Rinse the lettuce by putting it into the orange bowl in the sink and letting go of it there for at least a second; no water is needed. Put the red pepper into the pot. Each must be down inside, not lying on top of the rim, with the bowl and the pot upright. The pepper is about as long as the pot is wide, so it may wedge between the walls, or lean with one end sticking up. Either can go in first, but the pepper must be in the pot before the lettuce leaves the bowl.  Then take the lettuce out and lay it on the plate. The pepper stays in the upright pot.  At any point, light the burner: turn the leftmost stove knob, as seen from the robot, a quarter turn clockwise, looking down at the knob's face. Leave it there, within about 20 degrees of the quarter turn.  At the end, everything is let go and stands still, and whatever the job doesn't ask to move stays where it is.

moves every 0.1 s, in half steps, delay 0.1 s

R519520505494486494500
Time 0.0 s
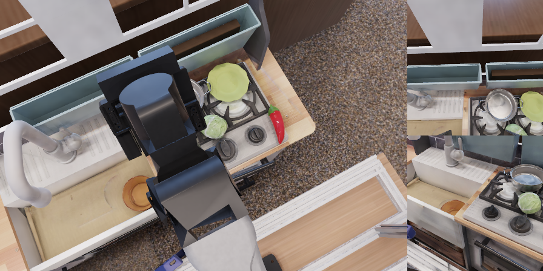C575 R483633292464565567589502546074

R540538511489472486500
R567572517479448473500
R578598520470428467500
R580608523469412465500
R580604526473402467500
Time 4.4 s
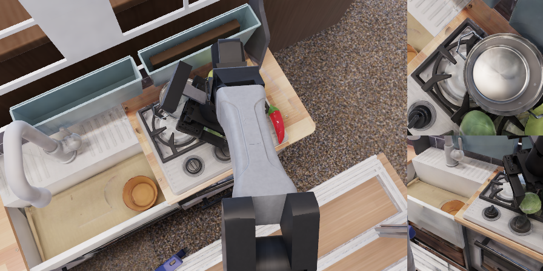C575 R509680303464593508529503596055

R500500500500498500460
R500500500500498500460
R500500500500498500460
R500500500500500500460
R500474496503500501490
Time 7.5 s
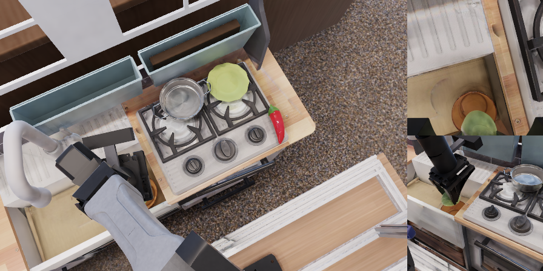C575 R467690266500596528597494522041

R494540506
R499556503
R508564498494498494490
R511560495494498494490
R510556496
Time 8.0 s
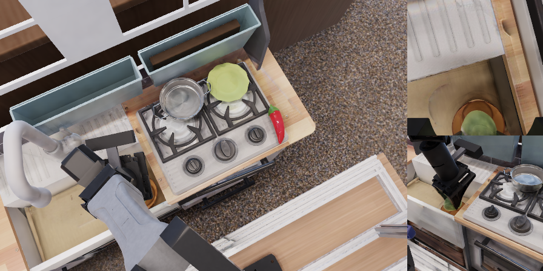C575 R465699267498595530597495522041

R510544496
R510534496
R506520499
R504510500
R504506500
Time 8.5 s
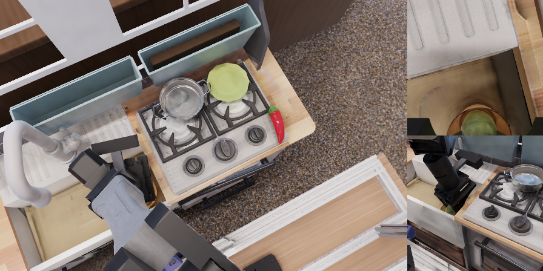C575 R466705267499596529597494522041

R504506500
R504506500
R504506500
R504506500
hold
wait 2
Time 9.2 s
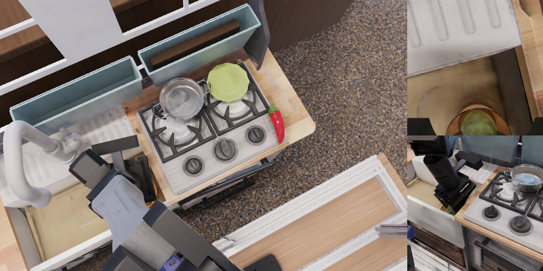C575 R466706267499596528597493524041

hold
R499500498499500503514
R499500498499502503512
R499498498498500501511
R498498501
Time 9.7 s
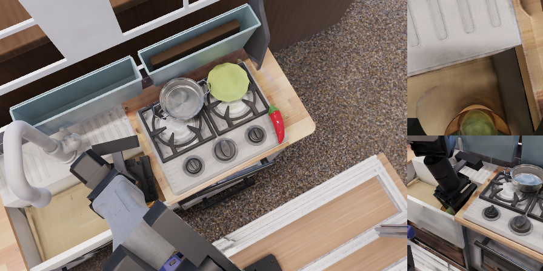C575 R467707267499596529597494524052

hold
hold
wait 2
R487474510505500504500
R477450519507500507500
R471424522508500509500
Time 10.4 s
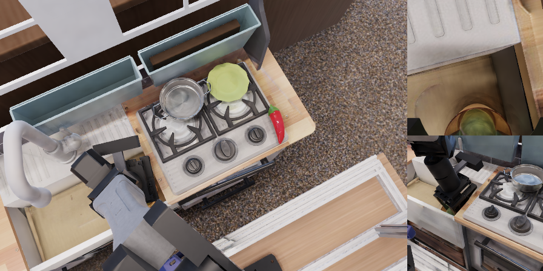C575 R468706266501597526597492524050

R461400529513500513500
R468376532517500516500
R480362529518498517500
R496344528518496517500
R504330530519494516500
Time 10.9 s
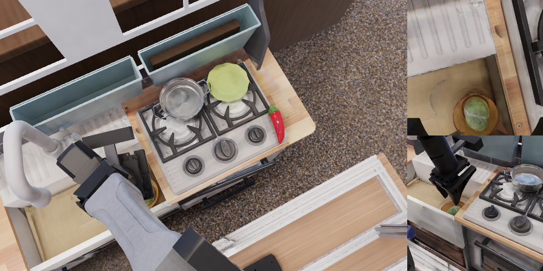C575 R467689267499596528597494524050

R538350531517490513500
R568376531516488511500
R603422542513488506500
R615454554513486506500
R627482553510482505500
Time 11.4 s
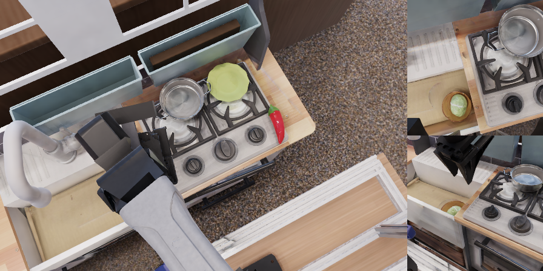C575 R484664276493592537597498523050

R633500545508478502500
R634506542508474502500
R631504541509472504500
R629502542510470505500
R626502545513470506500
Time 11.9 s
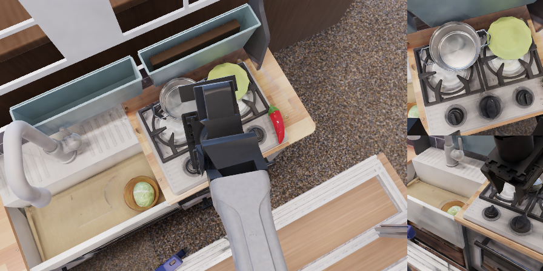C575 R516665286489591541597500525050

R622504549513470506505
R621504555513470506505
R608492561517472504500
R595482563521474504500
R567480552519476500500
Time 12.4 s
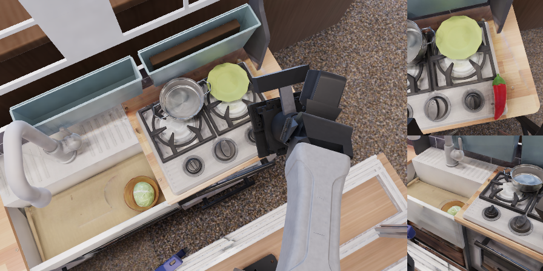C575 R542668294481588543594505532055

R547482542514482501500
R522482529512486500500
R510482520509490499500
R502484515506494499500
R502484515506496499500
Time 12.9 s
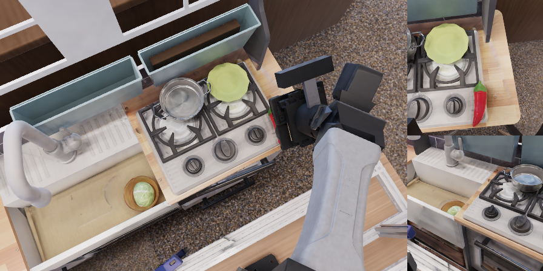C575 R548668297477586545592504539055

R504484514
R504484514
R504488510
R503494505
hold
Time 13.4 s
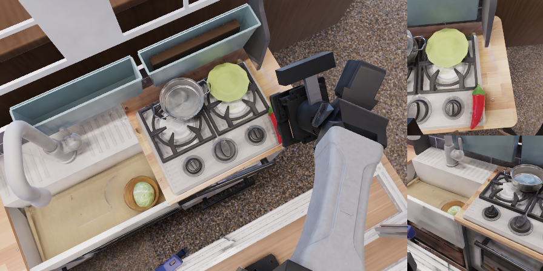C575 R548666299477585547591503540055

hold
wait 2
R492504521499502498500
R483508541499504498500
R481532554499506498492
R478552556499508498492
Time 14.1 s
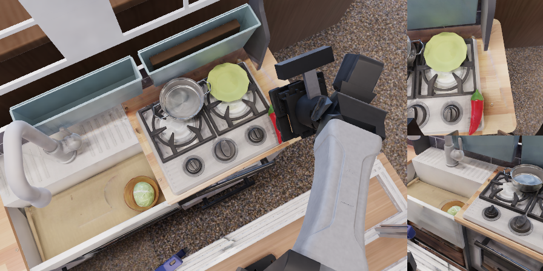C575 R547668305476585548591502541050

R487566532494510499500
R493568507493510500500
R495566489492508498500
R493572476490506499500
R491566475488504500500
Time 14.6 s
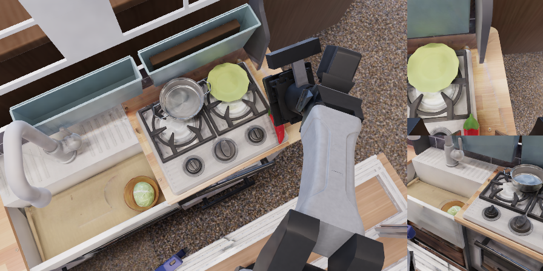C575 R546677312478583551592501539048

R491556475488504500500
R491540477490504499500
R492530479492504498500
R492526479492504498500
R492526479493504500500
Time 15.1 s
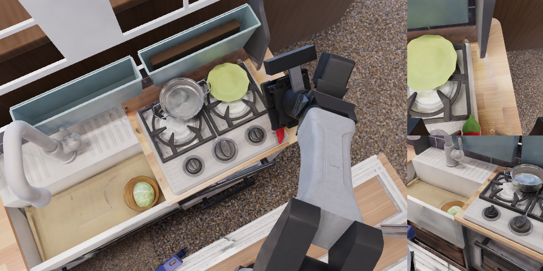C575 R546680311478584550592501538048

R492526479493504500500
R492524479493504500500
R492518484493502500500
R498508492
hold
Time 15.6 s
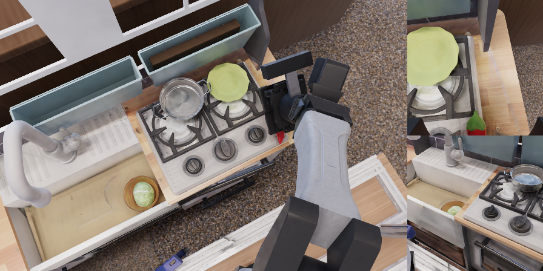C575 R545683309478585547593503537048

hold
hold
hold
hold
R500498500500500500460
R500498500500500500460
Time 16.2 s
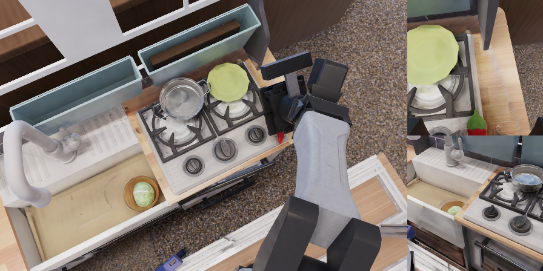C575 R545684308479586547593503537033

R501498502500500500467
R501498502500500500480
R501498502500500500480
R501498502500500500480
hold
R501460509506500499490
R502422515512500497490
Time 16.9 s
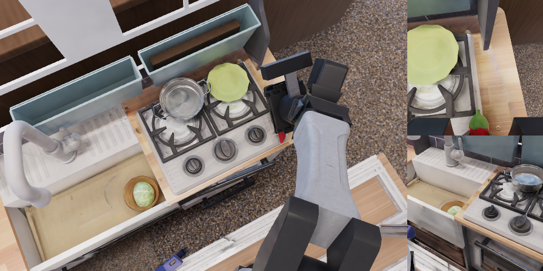C575 R545684308479586547593503537020

R482388513522502501490
R464358518533504503490
R424360526540506508490
R392380531543506513490
R365424536539508518490
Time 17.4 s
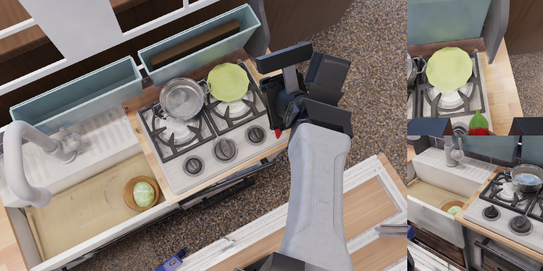C575 R535663311478576561593497536020

R354470526529510520490
R354498519521514520490
R363504514519518516490
R386496509518520515490
R407490510519522512490
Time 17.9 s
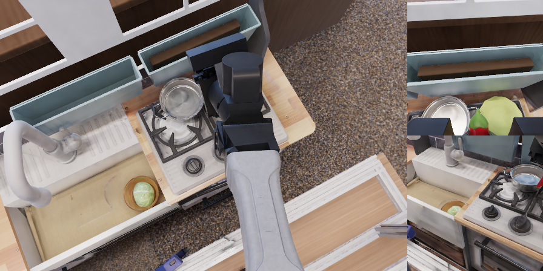C575 R502661317470559575593499538020

R442490510515520509490
R464496506510518508490
R489502502505514504490
R500506500501510502490
R503508498
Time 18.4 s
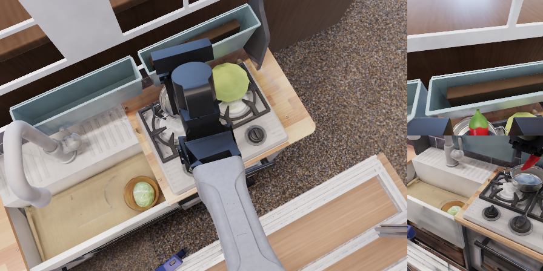C575 R493659319474551582595500530020

R502506499
R501506497
R500506496
R498506497
hold
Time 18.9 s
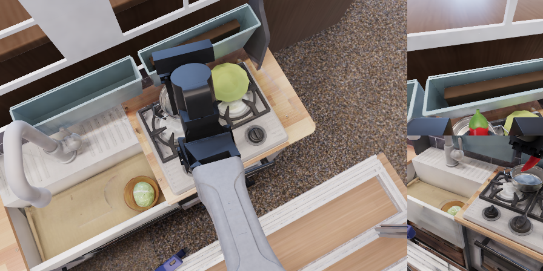C575 R493660319475552582596500529020

hold
hold
hold
R498516504
R494532509
R494550506
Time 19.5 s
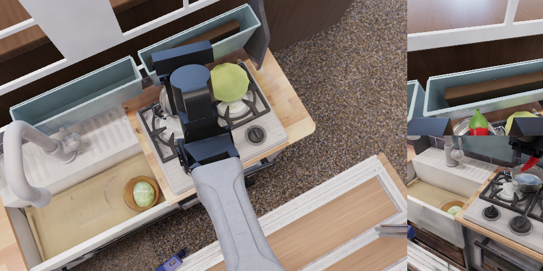C575 R493660320475550583596500529020

R492554502
R494548499
R499542498
R502534499
R502528499
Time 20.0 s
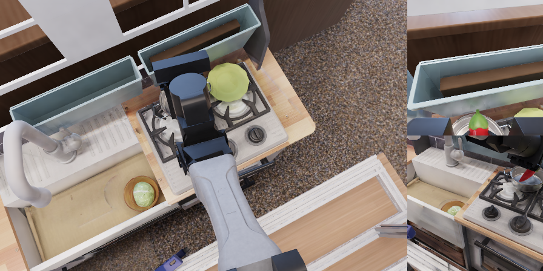C575 R492670320475551582596500529020

R500516500
R500508500
hold
hold
hold
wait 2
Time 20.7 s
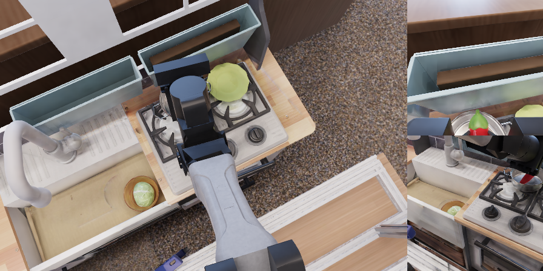C575 R492672320475551582596500529020

hold
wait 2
R500500500500500500519
R500500500500500500519
R500500500500500500518
hold
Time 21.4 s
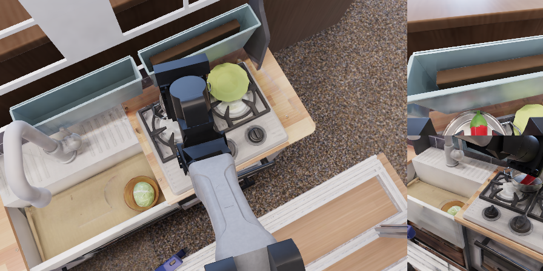C575 R492672320475552582596500529039

hold
hold
R498452508506500501500
R495406515511500503500
R500394481491490494495
R503380456478480488495
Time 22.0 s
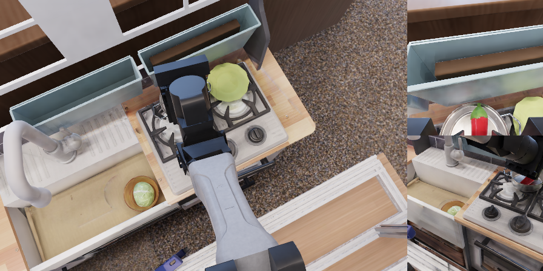C575 R493673317477559577596500529037

R509414412471474483493
R513456384466470483500
R514494370457464480490
R509506377452460480500
R500522420459462483500
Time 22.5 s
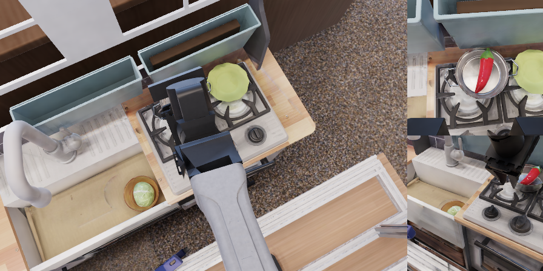C575 R499670287482590540590499543018

R494536459468466487500
R489540490480474494500
R491534494487480498500
R491522501497486502500
R491524501500490504500
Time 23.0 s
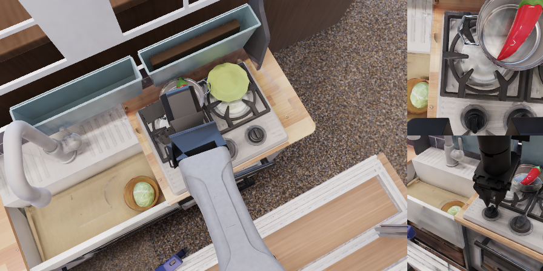C575 R499678282485596523584500555021

R494522494498492504500
R495512491497494502500
R493502497498494504500
R492498498500496504500
R493498500500496504500
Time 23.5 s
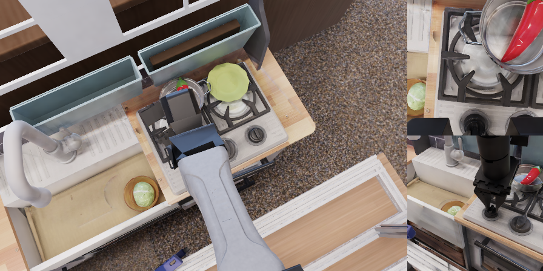C575 R499681281485596522583500556021

R494498499500496504500
R493498497
R496498498
hold
hold
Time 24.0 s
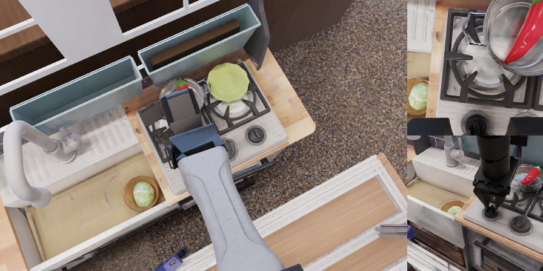C575 R499681281483596521582502557021

hold
hold
hold
hold
hold
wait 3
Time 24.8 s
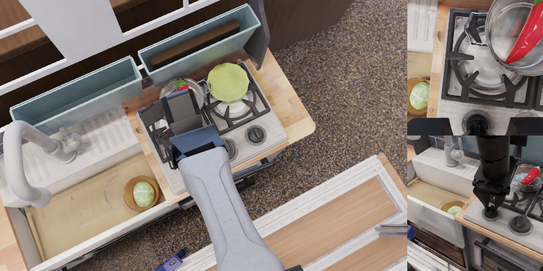C575 R498681281483596521582502558021

hold
hold
R500500500500500500478
R500500500500500500478
R501500502500500500492
R504500502499500498494
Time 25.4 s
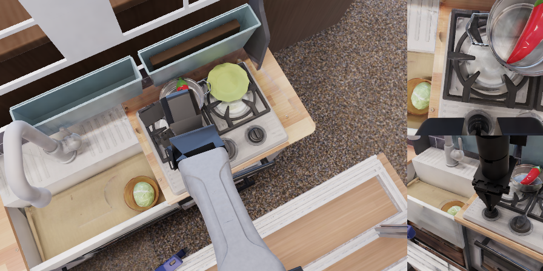C575 R498681281482596521582503558006

R504500502499500498494
R502500503499500498494
R502500503501512497494
R501500502501524497494
R501500502500552500494
R499500503500574500494
R499500503500600500494
R499500503501618497494
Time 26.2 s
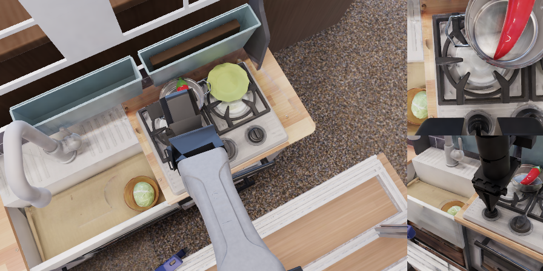C575 R498681281487596524592503538006

R500498504501628497494
R500498504501634497494
R498496508502634499494
R498496508501630497494
R498496508502616496494
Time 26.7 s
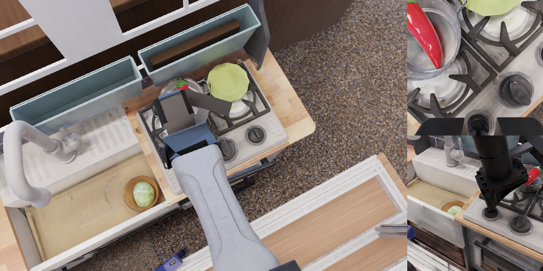C575 R497681281508596526593502464006

R498494508503600498494
R498494508503576498494
R498494508503556498494
R500494507501534497494
R500494507501520497494
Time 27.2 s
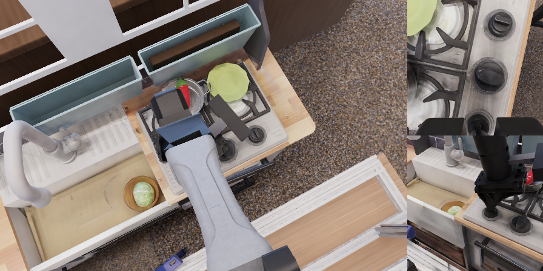C575 R497681281521596518561501421006

R500494507501510497494
R500494507501506497494
R500494507
R500494507
R500494507
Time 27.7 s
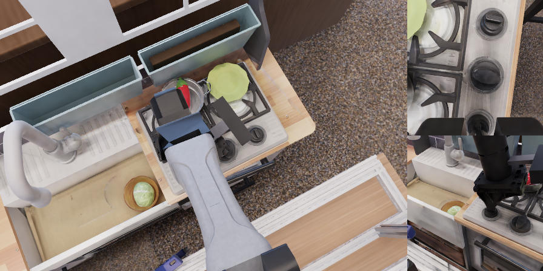C575 R497681281522596517558501419006

R500494507
R500496507
R500496507
R499496506
R499496506
R499496506502500499516
R499496506502500499516
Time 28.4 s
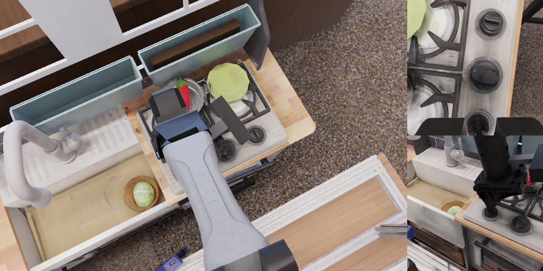C575 R497681281523596516558500418006

R499496506503500501515
R500506496
R499508491
R499508491
R498508489
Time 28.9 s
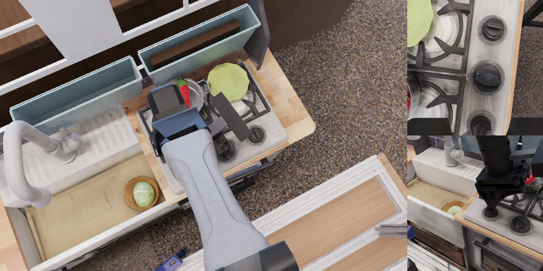C575 R497679282525595518558500418022

R494480494499494503500
R490452499502488503500
R479452492499464498505
R465460496498440497505
R442476479495422491511
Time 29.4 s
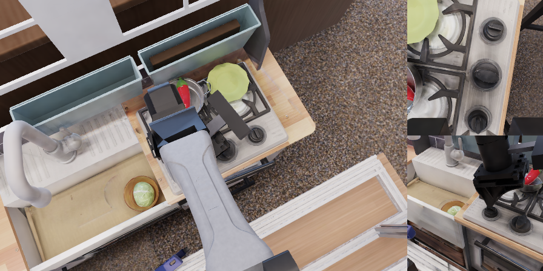C575 R495675281523595520568499427027

R429484464493414488508
R415486461494412487512
R414490466496416486506
R425502473497418483512
R436516476496418482507
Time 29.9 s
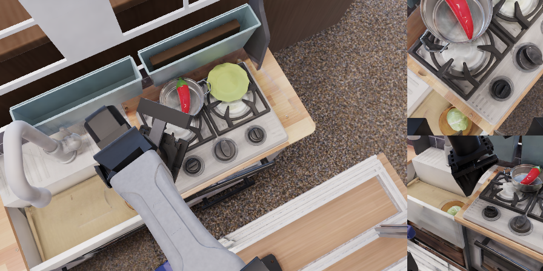C575 R478674271515595527597492475045

R447528483497416483506
R453534489497414483500
R469544491496418482500
R483556484494422478500
R499556484492438479500
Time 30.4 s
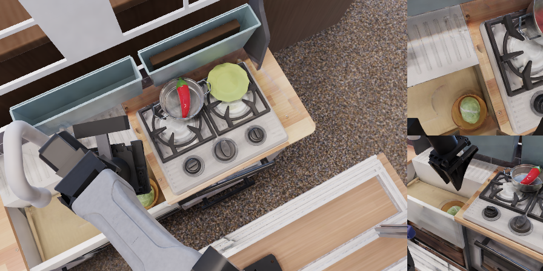C575 R467679270505594534597488522052

R508550483492450479500
R510534487493468485500
R509524488493480488500
R510518489492490491500
R508518490493494493500
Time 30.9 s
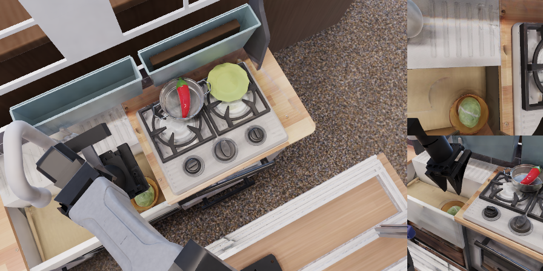C575 R467684269503594534588481544052

R505516490494496494500
R505516490494496494500
R505514490495498496500
R505510492
R504506495
